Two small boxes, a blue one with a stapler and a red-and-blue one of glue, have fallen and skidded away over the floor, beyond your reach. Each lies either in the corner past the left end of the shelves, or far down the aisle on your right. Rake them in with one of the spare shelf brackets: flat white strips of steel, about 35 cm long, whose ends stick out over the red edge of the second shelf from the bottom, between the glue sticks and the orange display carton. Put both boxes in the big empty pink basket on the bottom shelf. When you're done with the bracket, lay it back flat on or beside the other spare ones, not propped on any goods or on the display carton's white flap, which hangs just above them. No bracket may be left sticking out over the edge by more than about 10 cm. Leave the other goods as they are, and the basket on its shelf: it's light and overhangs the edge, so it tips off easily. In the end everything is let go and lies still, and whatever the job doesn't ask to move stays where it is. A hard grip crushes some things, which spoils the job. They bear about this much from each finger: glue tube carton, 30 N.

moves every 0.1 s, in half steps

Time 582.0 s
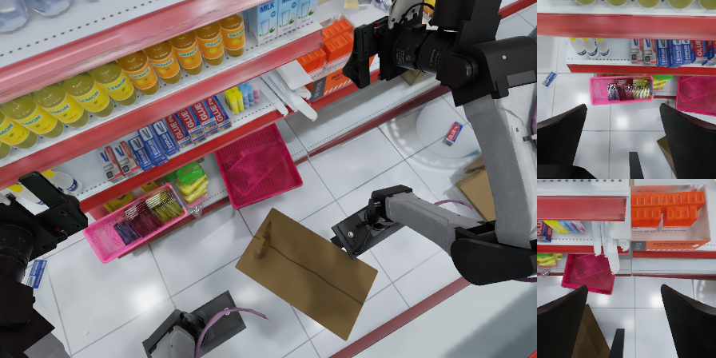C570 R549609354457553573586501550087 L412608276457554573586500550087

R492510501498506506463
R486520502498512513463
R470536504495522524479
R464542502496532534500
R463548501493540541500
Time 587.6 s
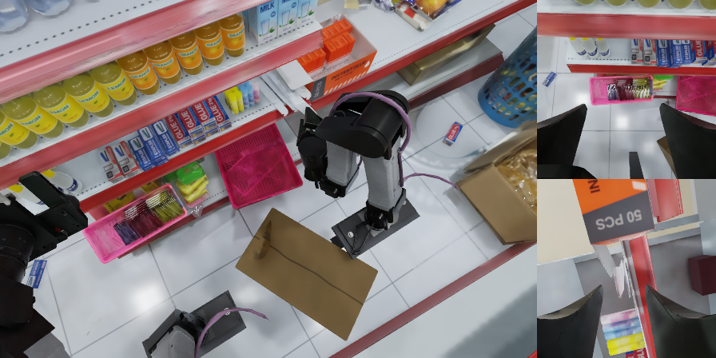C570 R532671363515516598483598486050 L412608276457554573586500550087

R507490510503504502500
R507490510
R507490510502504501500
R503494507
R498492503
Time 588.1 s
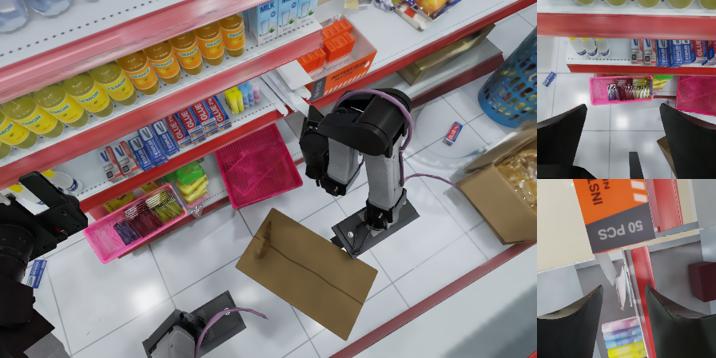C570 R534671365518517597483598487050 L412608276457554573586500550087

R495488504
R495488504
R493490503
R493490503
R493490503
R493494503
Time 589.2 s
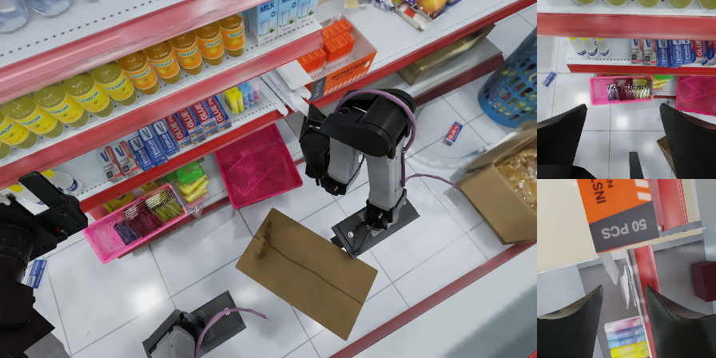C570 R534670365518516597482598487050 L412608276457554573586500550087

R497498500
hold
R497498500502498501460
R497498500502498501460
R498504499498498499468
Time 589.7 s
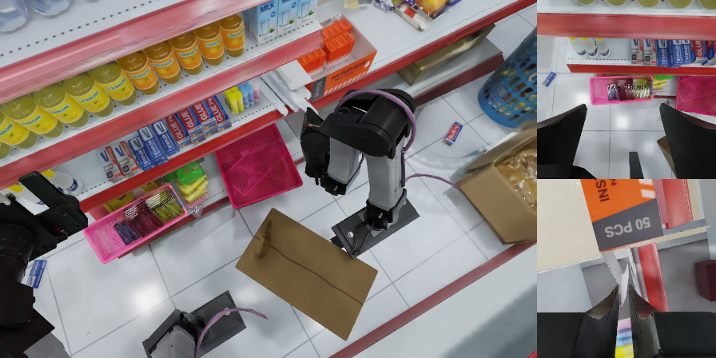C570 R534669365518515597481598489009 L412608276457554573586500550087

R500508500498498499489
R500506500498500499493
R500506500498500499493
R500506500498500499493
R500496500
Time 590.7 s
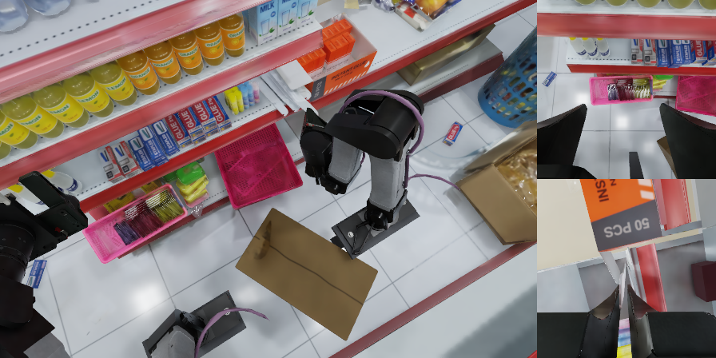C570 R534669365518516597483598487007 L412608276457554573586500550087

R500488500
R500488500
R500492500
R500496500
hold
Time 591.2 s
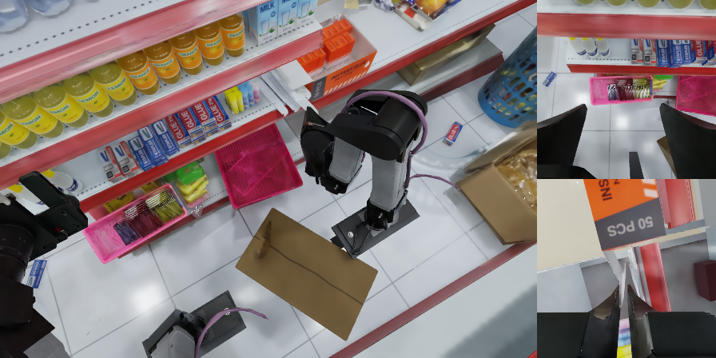C570 R533668365518515597482598488007 L412608276457554573586500550087

hold
hold
hold
R475500483503498495493
R449500469508496489493
R441500463509498487493
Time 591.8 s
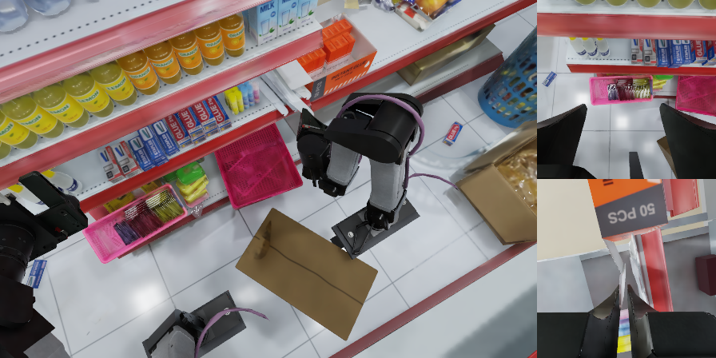C570 R528667362514513598484598489007 L412608276457554573586500550087

R456492472509504484493
R478480479510508483493
R494450488511510481493
R499424494511508481493
R512408501508510481493
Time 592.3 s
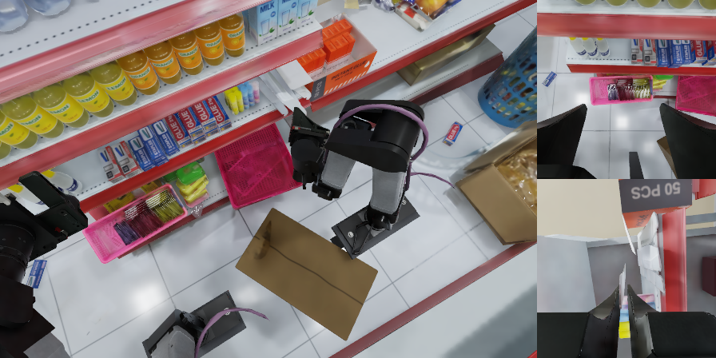C570 R524658360516505599492600496007 L412608276457554573586500550087

R520410502504510481493
R529428501499510484493
R532440500498510489493
R534452500496510495493
R534460497495508497493
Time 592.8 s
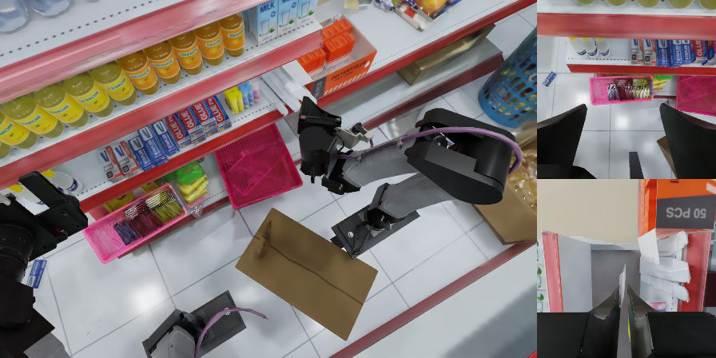C570 R529647359519507598508599492007 L412608276457554573586500550087

R545456488495508504493
R557450482495508511493
R538452488502506518493
R542454496508512527493
R554472496505516518493
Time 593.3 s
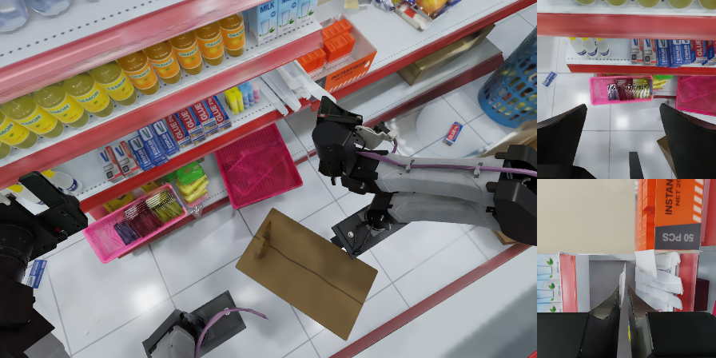C570 R539642355523511597510599486007 L412608276457554573586500550087

R575472494503520517493
R558472494505516518493
R560478498506520516493
R568482501507524515493
R582484502508530513493
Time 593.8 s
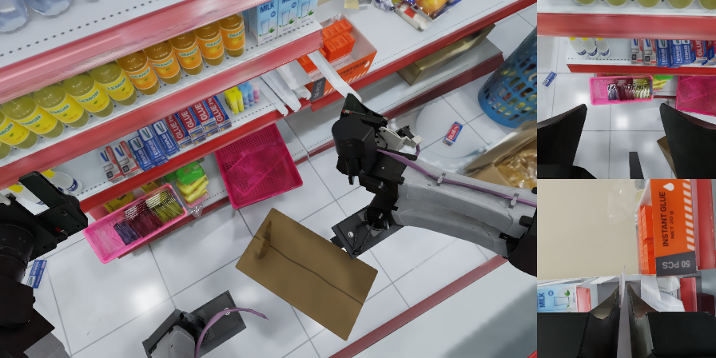C570 R556638354536512593501599486007 L412608276457554573586500550087

R560488501506524509493
R563496498504526505493
R573500498503532502493
R582494499507534505493
R587496498505538503493
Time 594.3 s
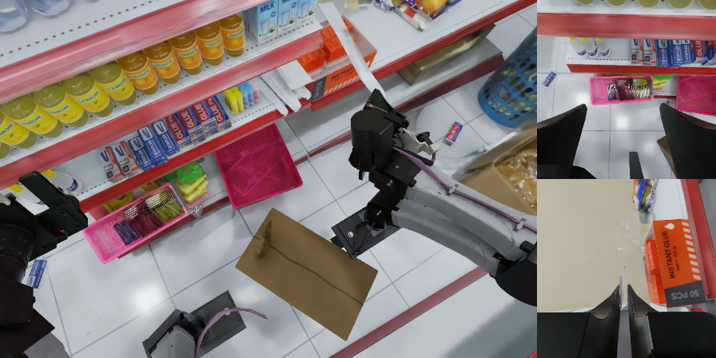C570 R570635354552512585494599490007 L412608276457554573586500550087

R590504497502540501493
R577508495500534500493
R576510497500534500493
R579512499499536502493
R572516502496532502493
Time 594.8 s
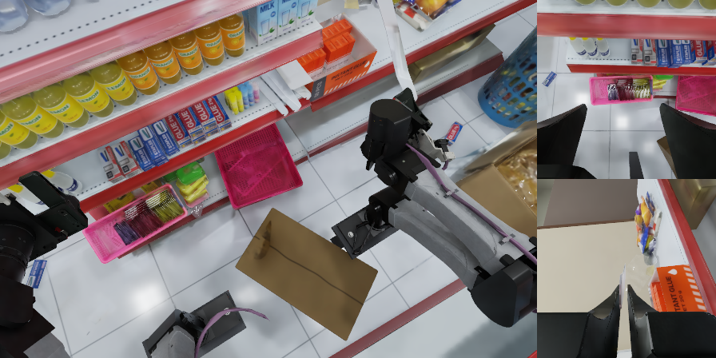C570 R589635353573511567491599493007 L412608276457554573586500550087

R569522507492528501493
R570520512494528505493
R568522514492526504493
R567522520489524505493
R569518524490522507493
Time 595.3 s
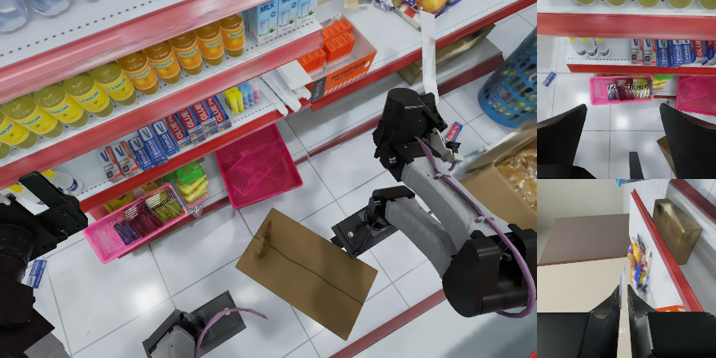C570 R605640354586517548487599489007 L412608276457554573586500550087

R572516529489520509493
R549504527495512507493
R547506531493508507493
R555514534490508507493
R570514540490512507493
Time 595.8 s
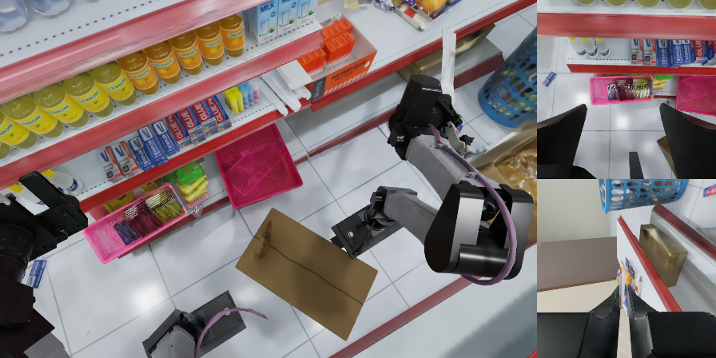C570 R617645356590524535481597483007 L412608276457554573586500550087

R547512533491506506493
R546516535490504507493
R556516539490504507493
R569524544487506508493
R549520537491502506493
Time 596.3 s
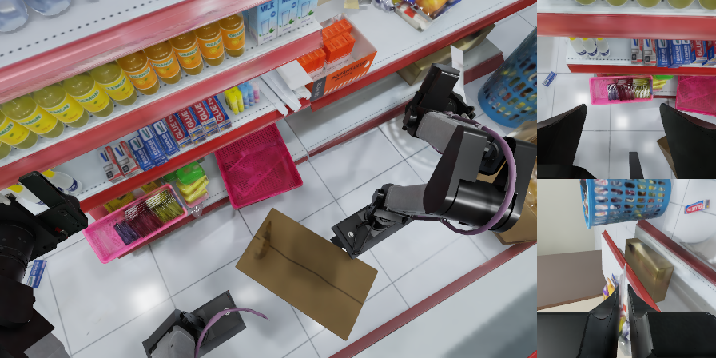C570 R630651361591533525473593475007 L412608276457554573586500550087

R548522539491500506493
R557524540490502507493
R569532544487502508493
R551522536491500506493
R551526536489500505493
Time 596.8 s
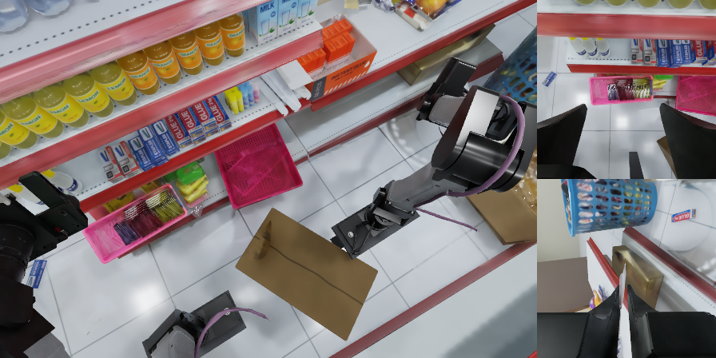C570 R642658366589541519467588466007 L412608276457554573586500550087

R560528540489500505493
R572538544485502507493
R552528534489500505493
R552528534490500503493
R559536534488500504493
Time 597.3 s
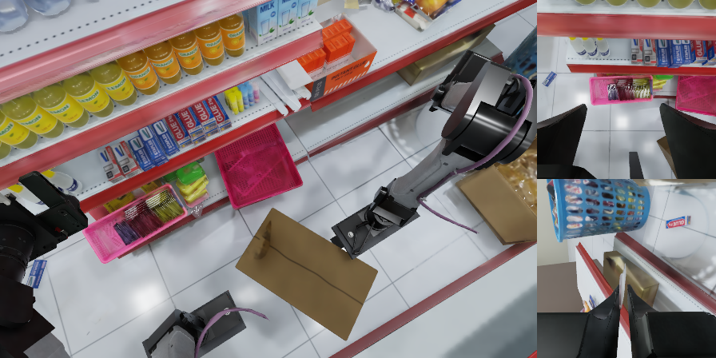C570 R653664372588545515463584461007 L412608276457554573586500550087

R572548536484502506493
R554538528487500505493
R552538530489500505493
R560540533488500504493
R571552535485502504493
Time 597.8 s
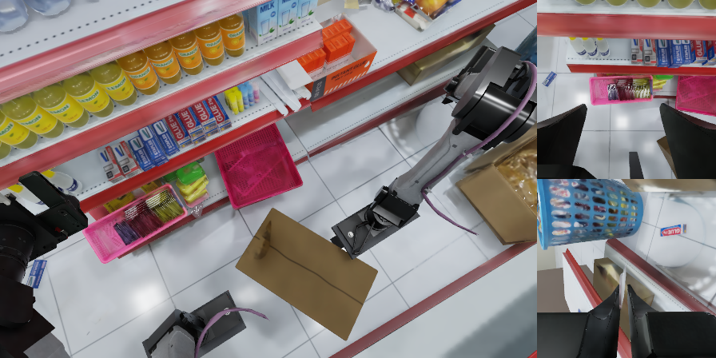C570 R664670377587549511460580455007 L412608276457554573586500550087

R552546524487500505493
R552546524488500504493
R560546530488500504493
R572556534485500504493
R553550523488500504493
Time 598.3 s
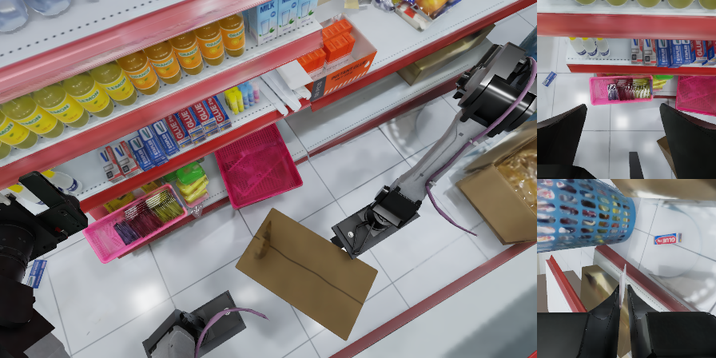C570 R676678382585552506458575449007 L412608276457554573586500550087

R551552521488500504493
R556554525486500502493
R568562528486500502493
R550556516489500502493
R550560513489500502493
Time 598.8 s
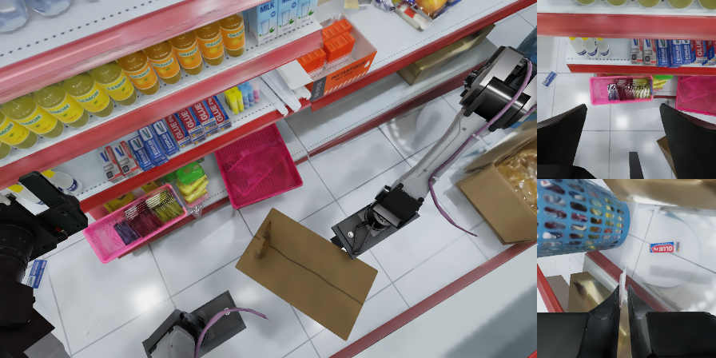C570 R688687386584554501456570443007 L412608276457554573586500550087

R552562517489500502493
R555566519489500502493
R546566511488500504493
R537560507490500503493
R531550508493500500493
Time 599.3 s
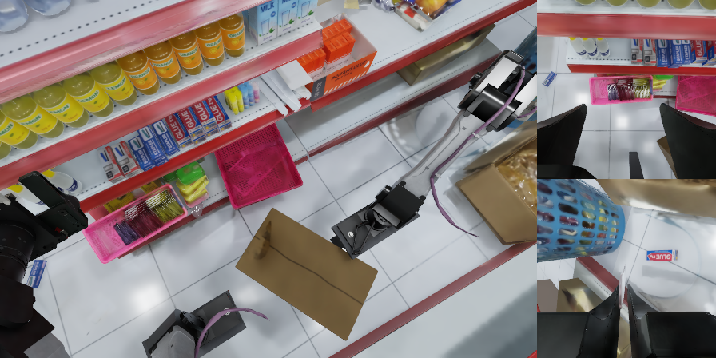C570 R697696389583555499456566439007 L412608276457554573586500550087

R524544507494500501493
R521544505494500501493
R518542503
R517542500494500501493
R514540500
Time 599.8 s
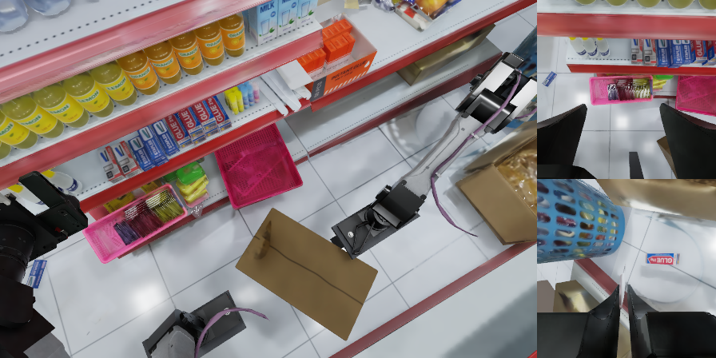C570 R700699390584555498456565438007 L412608276457554573586500550087

R514540500
R514540500
R510538500
R505534496
R502530497
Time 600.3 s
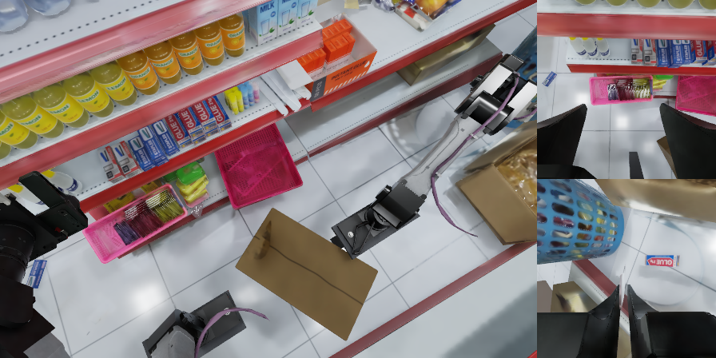C570 R702701391584555498456565437007 L412608276457554573586500550087

R504528498
R502528497
R502528497
R502526497
R502514497
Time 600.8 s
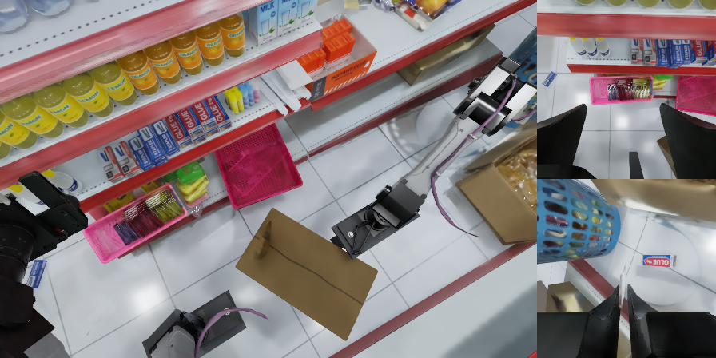C570 R702705390583556497456563437007 L412608276457554573586500550087

hold
R503494502
R503494502
R502496501
hold
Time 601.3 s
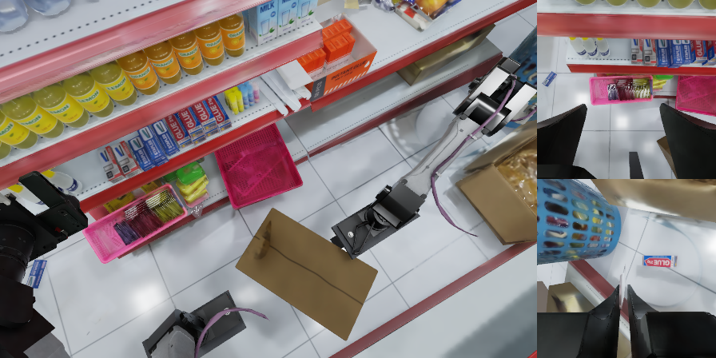C570 R702704391583555498456564437007 L412608276457554573586500550087

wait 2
R501512496
R503522492
R510550485502502497493
R515574476505504496493
R510574473
R506584467500502500493
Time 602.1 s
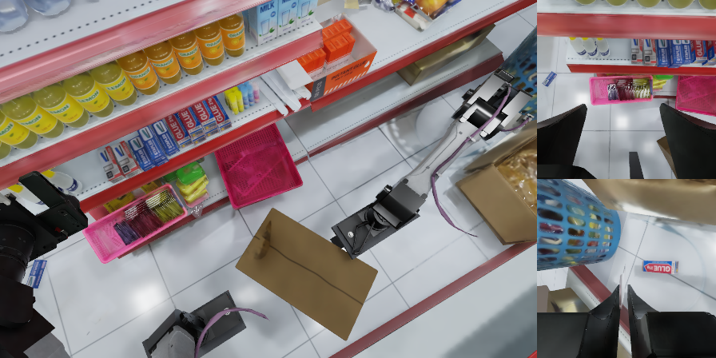C570 R706713388585552498457568440007 L412608276457554573586500550087

R507582473504500498493
R501566478
R485556472498500506493
R478532475
R459512464499502504493
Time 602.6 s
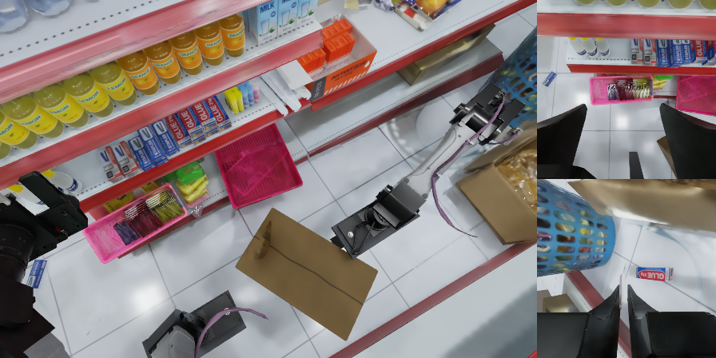C570 R707722384586550497457570442007 L412608276457554573586500550087

R445498446497504505493
R452470454
R449456451495504504493
R445456446493506503493
R438458442493508503493
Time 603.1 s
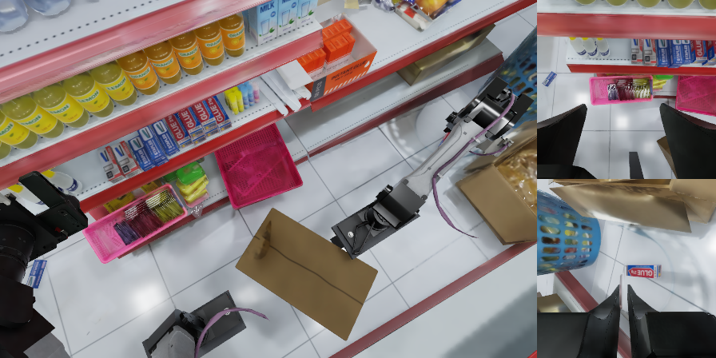C570 R695723372584554493452566442007 L412608276457554573586500550087

R436460442493508503493
R433460443493508503493
R432460444493506503493
R428462446493506503493
R425462450493504503493
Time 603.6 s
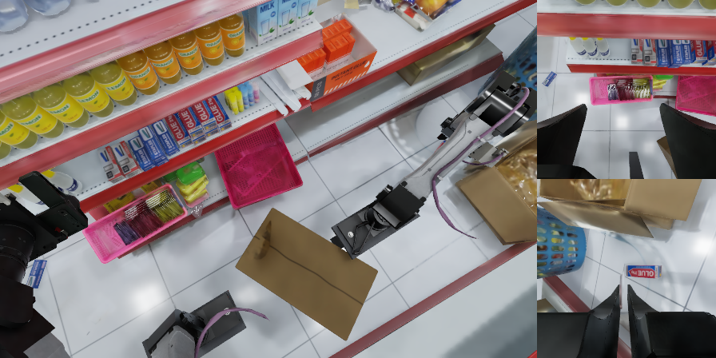C570 R683719359581558486446561441007 L412608276457554573586500550087

R424464451493502503493
R426466448493502503493
R428466446493502503493
R429466448493502503493
R429466448493502503493
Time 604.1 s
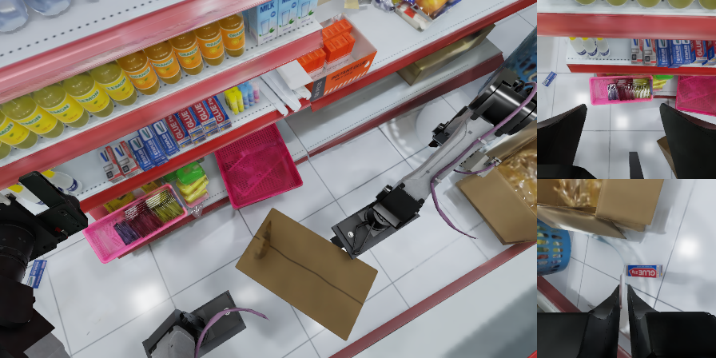C570 R669716347577560481442554439007 L412608276457554573586500550087

R428468446493502503493
R433470450494502501493
R432472447494502501493
R432472444493500503493
R447476460
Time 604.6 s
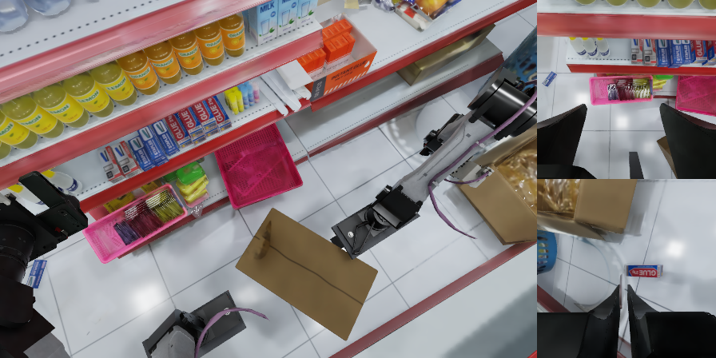C570 R657713336575563477440549437007 L412608276457554573586500550087

R455478466497500500493
R454480468497500500493
R451480463497500500493
R452480464497500500493
R469478478
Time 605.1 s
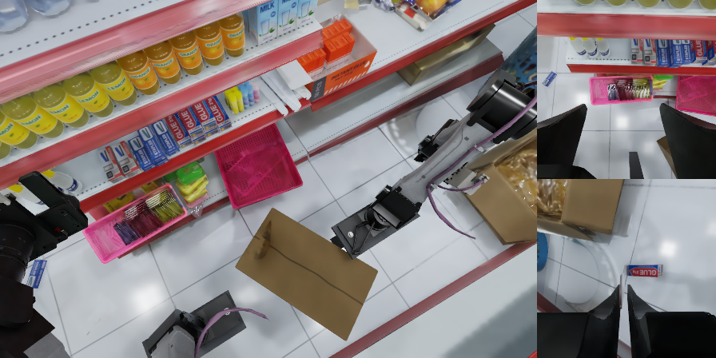C570 R650711329573564475438546436007 L412608276457554573586500550087

R483476493
R500464510
R511454522
R516426529
R520402531506500492493
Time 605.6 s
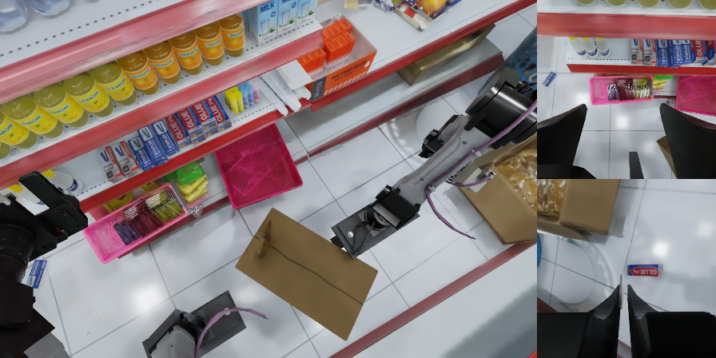C570 R649706329570566472436541434007 L412608276457554573586500550087

R516390529507500490493
R518390527508500489493
R511424522508500489493
R507454517507500490493
R500476510505500493493
